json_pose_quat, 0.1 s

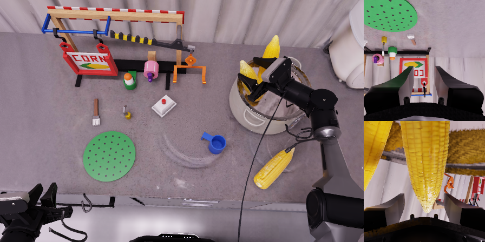R 577 -207 191, 70 65 -31, -71 66 -22, 64. L 207 323 174, 82 9 -57, -10 100 1, 28. Camera 139 0 772, 40 -1 -91, 3 -100 2
{"right": {"position": [0.577, -0.207, 0.191], "rotation": [0.570, -0.382, 0.712, 0.149], "gripper": 0.064}, "left": {"position": [0.207, 0.323, 0.174], "rotation": [0.461, -0.040, 0.886, 0.029], "gripper": 0.028}}

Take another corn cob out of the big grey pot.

{"right": {"position": [0.581, -0.208, 0.177], "rotation": [0.567, -0.378, 0.717, 0.148], "gripper": 0.065}, "left": {"position": [0.207, 0.323, 0.173], "rotation": [0.461, -0.041, 0.886, 0.029], "gripper": 0.029}}
